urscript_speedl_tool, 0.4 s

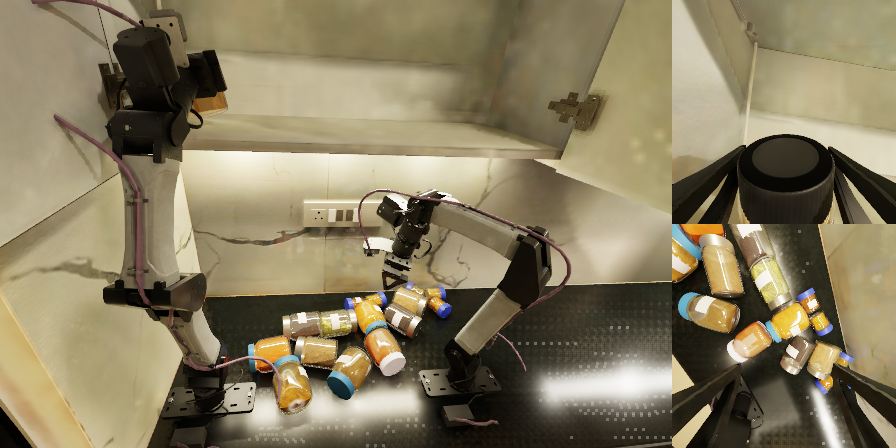R 177 510 674, -20 97 13, 24 -8 97, 90. L -277 9 651, -13 -37 92, 99 -14 8, 80. Camera 758, 3 47 88, 100 -6 0

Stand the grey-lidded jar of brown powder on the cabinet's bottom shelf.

speedl(in_tool([0.126, -0.224, 0.104, 0.31, -0.06, -1.32]), a=5) # right
rq_move(0) # right
speedl(in_tool([-0.124, -0.029, 0.123, 0.31, -0.11, 0.35]), a=5) # left
rq_move(144) # left
